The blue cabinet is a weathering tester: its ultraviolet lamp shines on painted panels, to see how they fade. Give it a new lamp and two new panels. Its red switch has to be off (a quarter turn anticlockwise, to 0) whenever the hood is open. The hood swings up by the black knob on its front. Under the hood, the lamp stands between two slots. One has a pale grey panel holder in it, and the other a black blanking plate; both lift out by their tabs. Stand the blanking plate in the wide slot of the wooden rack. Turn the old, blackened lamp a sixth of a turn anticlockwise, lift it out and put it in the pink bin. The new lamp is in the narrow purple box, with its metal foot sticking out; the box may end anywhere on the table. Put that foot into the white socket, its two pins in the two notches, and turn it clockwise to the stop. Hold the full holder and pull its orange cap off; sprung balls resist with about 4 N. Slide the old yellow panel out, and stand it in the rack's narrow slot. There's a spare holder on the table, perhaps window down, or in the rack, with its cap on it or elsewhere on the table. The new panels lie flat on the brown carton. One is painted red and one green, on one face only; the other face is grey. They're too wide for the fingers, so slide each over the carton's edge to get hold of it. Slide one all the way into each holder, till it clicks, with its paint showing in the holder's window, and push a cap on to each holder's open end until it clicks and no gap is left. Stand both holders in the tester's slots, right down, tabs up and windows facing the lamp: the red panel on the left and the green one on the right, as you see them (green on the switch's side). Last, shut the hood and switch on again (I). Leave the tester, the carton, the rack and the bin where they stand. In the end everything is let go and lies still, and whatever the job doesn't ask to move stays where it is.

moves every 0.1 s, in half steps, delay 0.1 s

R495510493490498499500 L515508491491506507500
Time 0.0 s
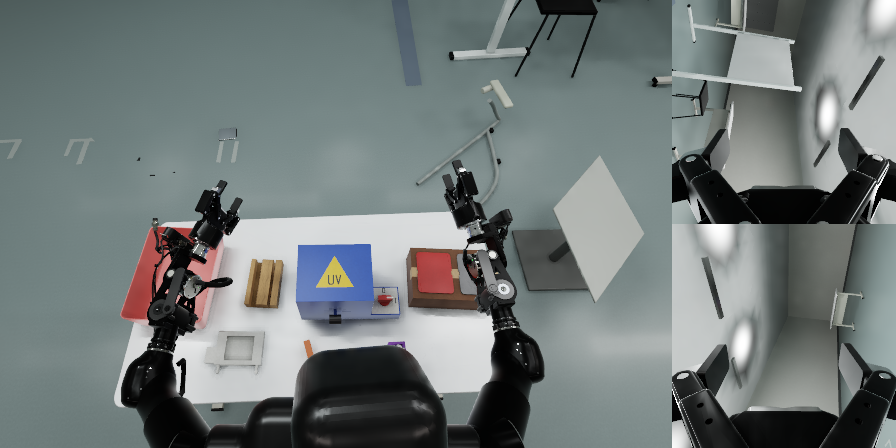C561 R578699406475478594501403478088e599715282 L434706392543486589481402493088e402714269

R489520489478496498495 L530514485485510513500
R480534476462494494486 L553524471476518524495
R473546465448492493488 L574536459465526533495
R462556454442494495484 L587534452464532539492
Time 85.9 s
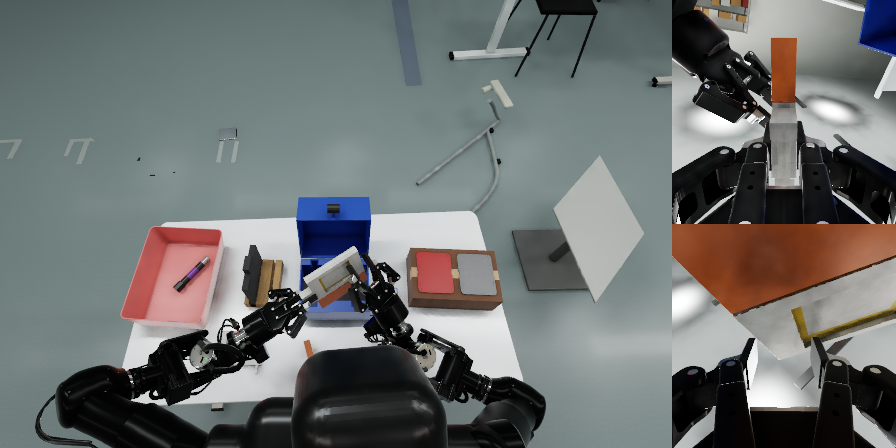C561 R510702337445451567571514569048e600729262 L488712321583481553451520585019e387689261

hold
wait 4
R511512487
R523520472
R527530466
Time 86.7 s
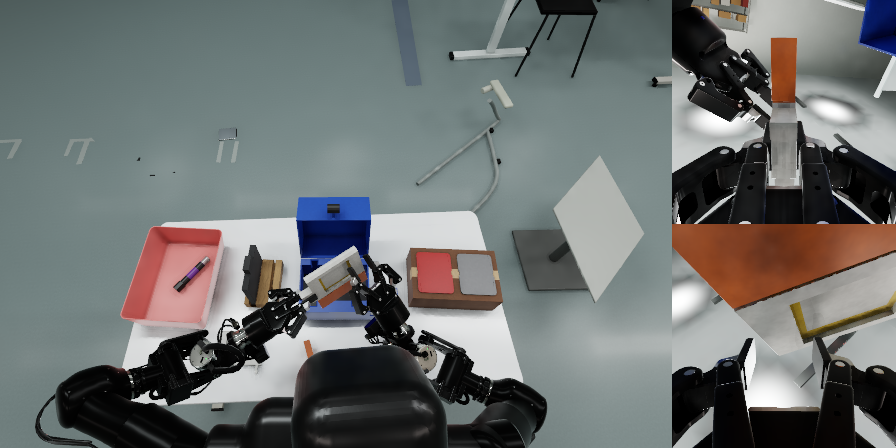C561 R511703335445450567571514569049e601729260 L488712321583480553451520585019e387689261

R525530466
R516522481 L497502510505500511490
R505510494 L496504522508502521490
R504510498501498488500 L494504540515502538490
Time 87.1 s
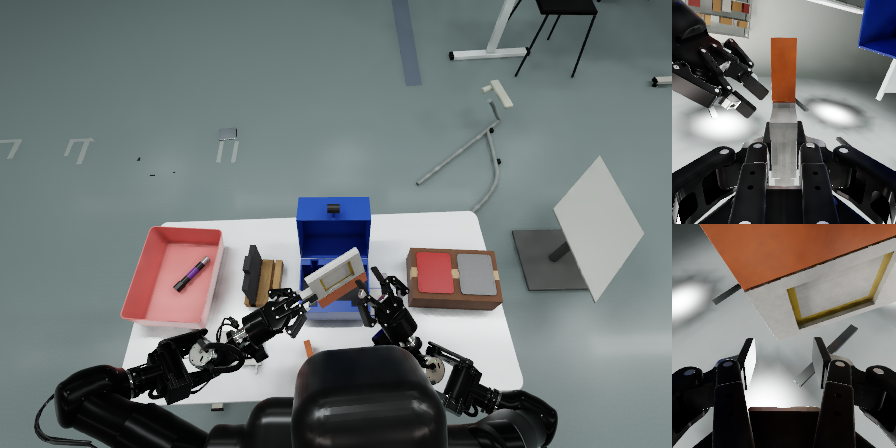C561 R515707330445450567571514569049e605728255 L488713322584484552451517585019e386687261

R506516497502496478500 L497504550522504548490e500470504
R507520507506494460500e546450506 L499498554525504555490e503470510
R507520515509492447500 L503498553525504557490
R508516527510492439500 L505494551527506559490
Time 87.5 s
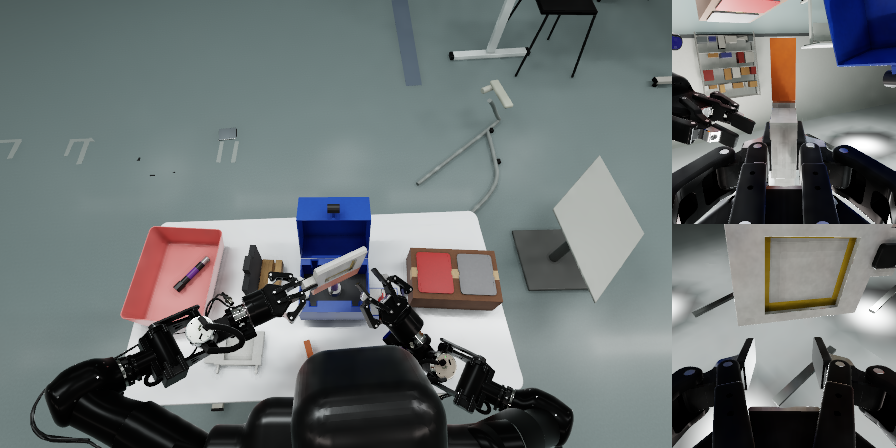C561 R516711330433462563569497572049e611721256 L489717330587510548453487588019e387681263

R501512532510490437500 L509492549527506559490
R501508534512490437496 L514490547525506557490
R501506534512490437500 L514490544525506557490
R501502530510492437500 L514490544527506557490
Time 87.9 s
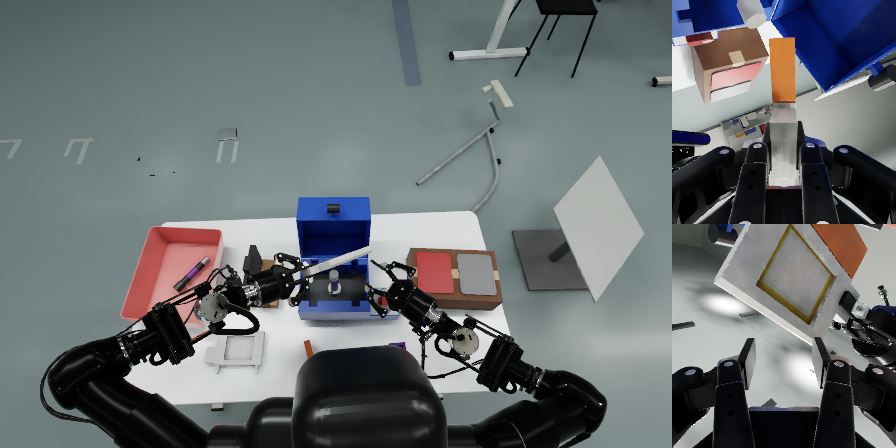C561 R517715337417493556554463576048e618705263 L490719339578539548470456585019e391675271

R501498528512494437500 L514492542525506557490
R498498524512494437500 L515492538523504554490
R496498522510496437500 L515490536523504554490
R484506521509498445500 L511490527518504542490
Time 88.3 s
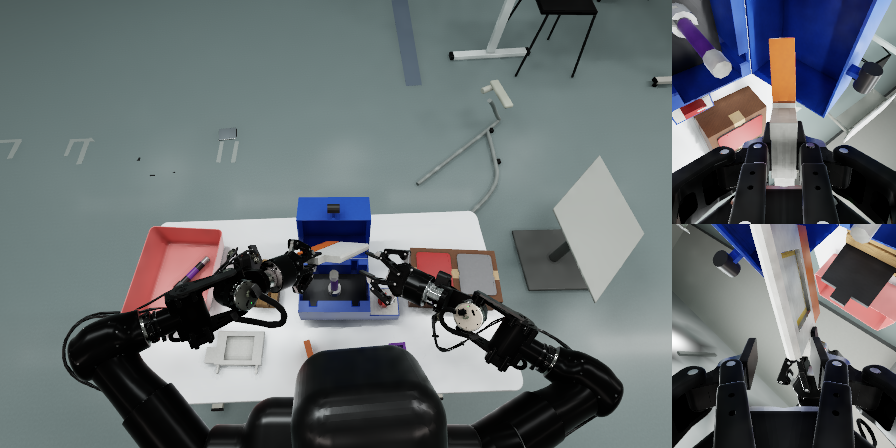C561 R518717342420530553527439575046e618692271 L491721347559560554496436577019e401667281

R470510521509498451500 L510488521515504528490
R464516521505498472500e458482560 L503494512509502513490
R462514524503498492500e466494543 L501494506e514474499
R480516516 L497496506e508478497
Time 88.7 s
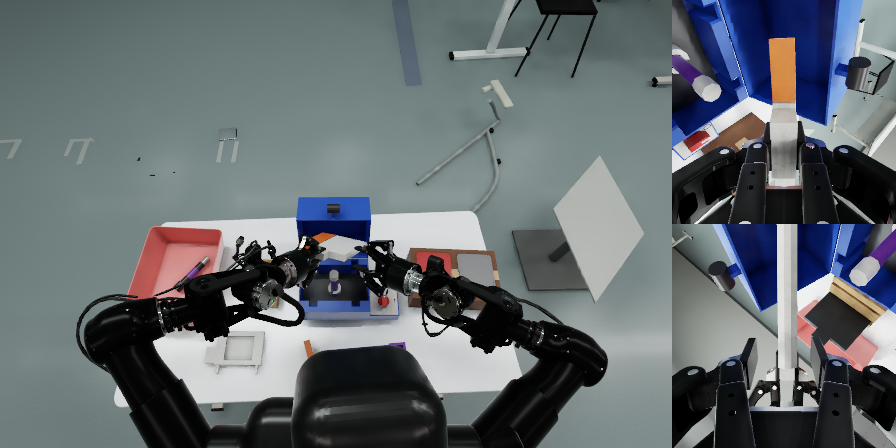C561 R513719347431548554508431572046e612687282 L492720349550566557509431572019e408662286

R493506505 L497490510
L499492508
L499494506
L499496506
